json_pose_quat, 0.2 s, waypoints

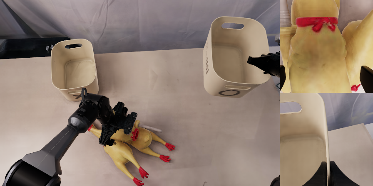R 448 -426 336, 75 -8 -66, -19 -98 -10, 3. L 311 63 108, -6 -21 -98, -91 42 -3, 97. Camera 71 -3 905, 44 -3 -90, -6 -100 0
{"right": {"position": [0.448, -0.426, 0.336], "rotation": [0.006, -0.904, 0.106, -0.414], "gripper": 0.003}, "left": {"position": [0.311, 0.063, 0.108], "rotation": [0.084, 0.534, -0.838, 0.072], "gripper": 0.097}}

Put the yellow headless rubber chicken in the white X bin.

{"right": {"rotation": [0.006, -0.904, 0.105, -0.415], "gripper": 0.000}, "left": {"position": [0.314, 0.059, 0.091], "rotation": [0.076, 0.537, -0.837, 0.079], "gripper": 0.099}}
